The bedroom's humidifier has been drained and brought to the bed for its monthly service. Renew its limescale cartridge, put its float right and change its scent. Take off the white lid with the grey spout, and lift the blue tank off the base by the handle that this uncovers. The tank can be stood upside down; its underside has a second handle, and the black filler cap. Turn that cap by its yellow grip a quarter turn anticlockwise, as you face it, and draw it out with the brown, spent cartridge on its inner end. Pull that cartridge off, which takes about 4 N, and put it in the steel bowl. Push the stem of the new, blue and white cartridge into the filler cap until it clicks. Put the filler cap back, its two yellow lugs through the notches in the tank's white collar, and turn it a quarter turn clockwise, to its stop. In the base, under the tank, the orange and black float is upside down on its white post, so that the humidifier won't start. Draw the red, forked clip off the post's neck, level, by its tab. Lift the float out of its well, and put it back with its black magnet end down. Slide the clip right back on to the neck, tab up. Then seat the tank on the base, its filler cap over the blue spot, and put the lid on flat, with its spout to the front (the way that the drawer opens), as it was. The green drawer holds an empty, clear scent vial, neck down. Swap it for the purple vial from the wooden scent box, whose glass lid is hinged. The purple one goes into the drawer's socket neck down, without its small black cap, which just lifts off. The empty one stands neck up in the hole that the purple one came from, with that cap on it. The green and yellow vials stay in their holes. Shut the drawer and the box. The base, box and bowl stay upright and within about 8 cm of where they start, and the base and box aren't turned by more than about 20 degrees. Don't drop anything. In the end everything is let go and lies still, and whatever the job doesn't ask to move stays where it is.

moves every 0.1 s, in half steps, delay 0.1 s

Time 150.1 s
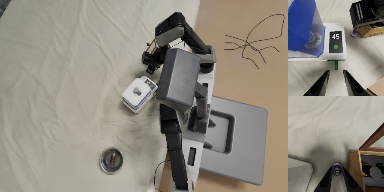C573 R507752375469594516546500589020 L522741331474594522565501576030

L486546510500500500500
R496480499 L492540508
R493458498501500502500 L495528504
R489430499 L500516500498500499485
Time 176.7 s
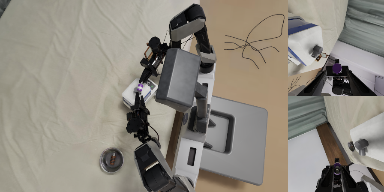C573 R495693327446514417541591489012 L493693313492515599460409511042

L501508541
L503508532
L502508522
L501506510499500498488
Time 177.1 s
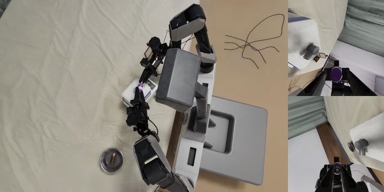C573 R495693327446514417541591489012 L493693320493515599460409511042

L501504504499500498488
L502502499499500498493
hold
hold
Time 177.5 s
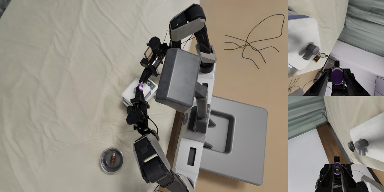C573 R495693327446514417541591489012 L493694321493515599459409511031

hold
L500498500500500500483
L500498500500500500483
L500500500500500500490
L502500499500500500491
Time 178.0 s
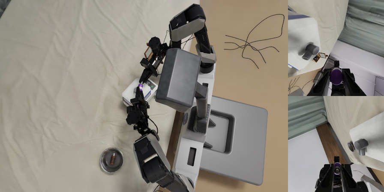C573 R495693327446514417541590489012 L493694321493515599459409511024

L500500500500500500491
L500500500500500500491
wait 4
R498500501500500500516
R498500501500500500516
R500502500500500500512
hold
hold
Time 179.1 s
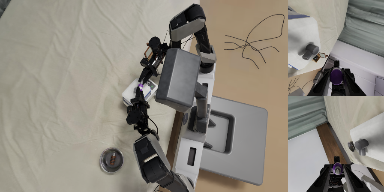C573 R495693327445514417541591489026 L493694321493515599459409511024

hold
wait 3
R509496516 L499496488
R520492534501500502500 L499494473501500504490
R536500569513502501507 L510498475496504507490
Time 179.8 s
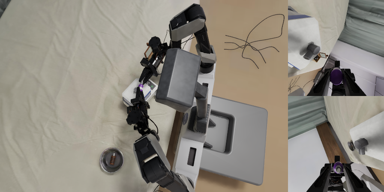C573 R496693328447514417541591489026 L494694320493516598459410512024

R545512597527502499507 L514496482490506509490
R549530617544502494500 L522500496481512515490
R546540624557502495500 L522500506476514525490
R553554633568500490500 L532504518466520534490
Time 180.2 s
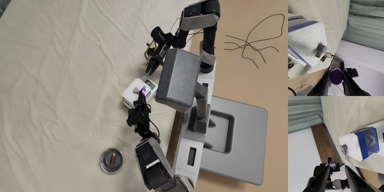C573 R505698343449531420543590508032 L497697317497527596468409525024

R564568648575498486500 L543510521457526539490
R573574660582498482500 L552514523453532540490
R578574665582498480500 L556518524453532540490
R575568654576500481500 L556522524453532540490
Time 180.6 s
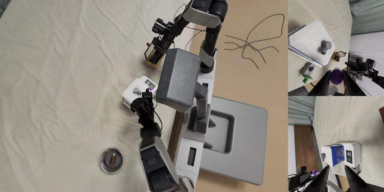C573 R514710365454566440546575547032 L504702319501557582500418557024

R564564634564504484500 L561526525450534538490
R558562621561500487500 L561530525448534539490
R559562618561500487500 L561530527449532541490
R557562617559500488500 L563534526449532541490
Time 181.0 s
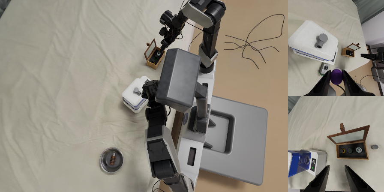C573 R527723392463590478550539577032 L512706322495582557534447578024

R558564615559500488500 L568538527447534540490
R538584593545500490500 L560564529448534537490
R522602571533498491500 L554590531450532537490
R505604540512498492500 L530628525467520522490
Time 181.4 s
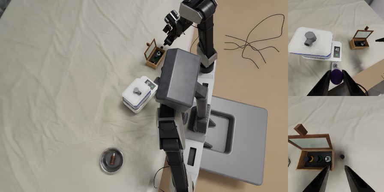C573 R534736414468593515550504586032 L521711326478593530560488579024

R495596514500502494500 L510648520481510507490
R491570505 L491628507490502501490
R490546501 L482602503
R494522502 L488564503
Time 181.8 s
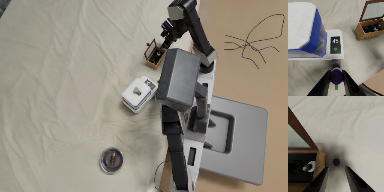C573 R533751418471594518551499586032 L523735330474594521566502575024

R495506504 L494542502
L498520501
L500508500
hold
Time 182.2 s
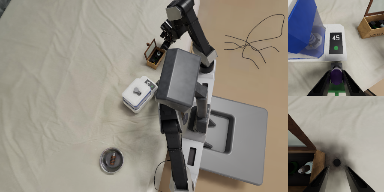C573 R532753419471594518551499586032 L522741330473594521565502576024

hold
L497506503
L495512505
L496516501
L499520498
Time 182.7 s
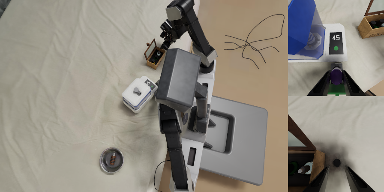C573 R532753419471594518551499586032 L521742331474594521565502576024

L501518496
L503514495
L501514498
L500514500
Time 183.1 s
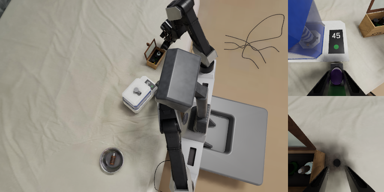C573 R532753419471594518551499586032 L521744331474594521565501576024

L499516498
L501518498
L501518498
L501516498
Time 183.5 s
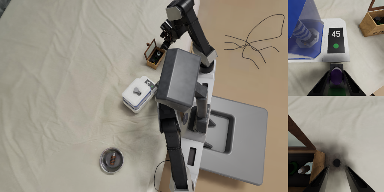C573 R532753419471594518551499586032 L521746331474594521565501576024

L501516498
L500518500
L500516500
L501516498
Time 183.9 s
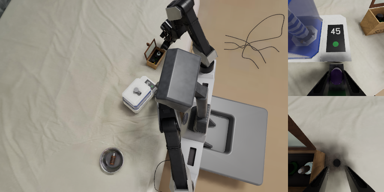C573 R532753419471594518551499586032 L521748331474594521565501576024

L501514498
L501510498
L499508498
L500504500
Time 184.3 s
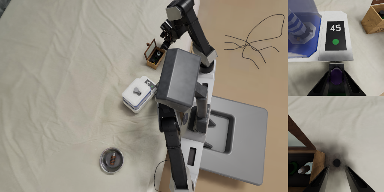C573 R532753419471594518551499586032 L521750331474594521565501576024

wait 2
L501504498
R496512501 L501504498498500499518
R493524504 L500502500498500499518
R490536503 L500502500499500498513
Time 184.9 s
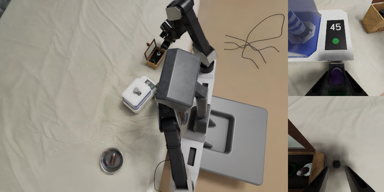C573 R531753419470594519551499586032 L522751330474594520566502576033

R492542502
R494534500 L499480504502500501500
R498526499 L500462506505498503500
R499514496498500501493 L501448504
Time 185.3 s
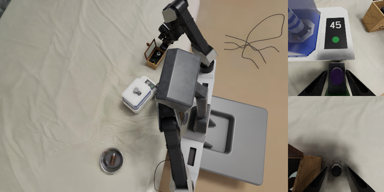C573 R530759420470594519551499586032 L522752330475595520566502575040

R499506498501500502493 L500436506
R501502496500500500480 L500446506
R503502495498500499483 L500462506
R501502496498500499491 L499480502
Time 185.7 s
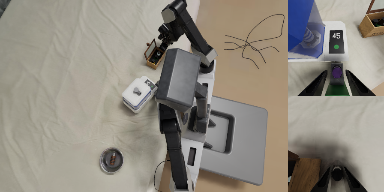C573 R529760421469593520551499586019 L521743330474594521565501576040

R503502495498500499491 L501490502
R503482497498500499491 L501494502
R504464499 L501494502
R497428505 L501494502
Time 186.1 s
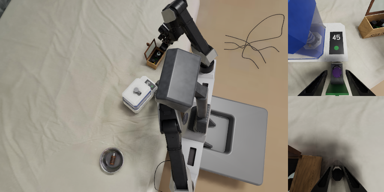C573 R530760420471594518551499586019 L521742331474594521565501576040

R494400510505498505490 L501494502
R486398504506498507490 L500496500
R482412497506500507490 L500496500
R476444471505500505490
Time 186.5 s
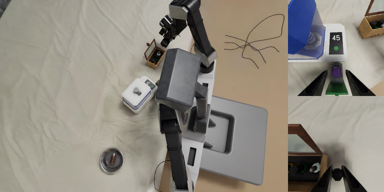C573 R530745418471594516550500586019 L521741331474594521565501576040

R469470448
R470488438
R474496443
R481508462
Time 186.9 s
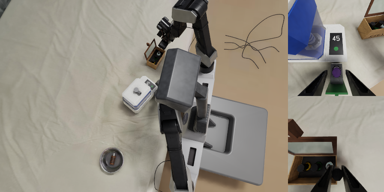C573 R526740410471594518552499586019 L521741331474594521565501576040

R486520473500496500490
R496526485
R500528492
R501518498
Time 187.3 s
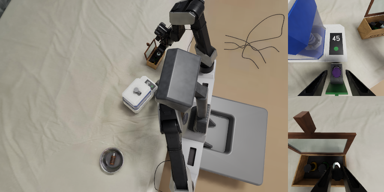C573 R523742406470593518550499586019 L521741331474594521565501576040

R502510499
hold
hold
hold
